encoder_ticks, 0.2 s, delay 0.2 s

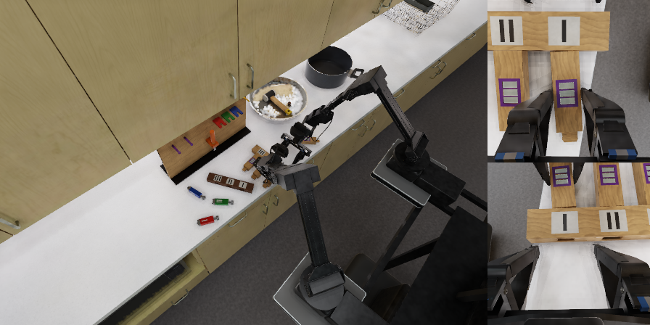R joints 6 52 14 -108 -48 34, 394 -113 25, 1 71 -70, 100 -2 0, 65. L joints -30 50 1 145 -33 -90, 390 -5 18, -1 -36 -93, -100 2 1, 31. Camera 85 525 1132, 35 -39 -86, -75 -67 0
2114,2642,2205,819,1499,2433,65,1707,2622,2056,3694,1673,1025,31

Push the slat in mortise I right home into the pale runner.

2114,2642,2205,819,1499,2433,65,1708,2622,2052,3694,1671,1026,16
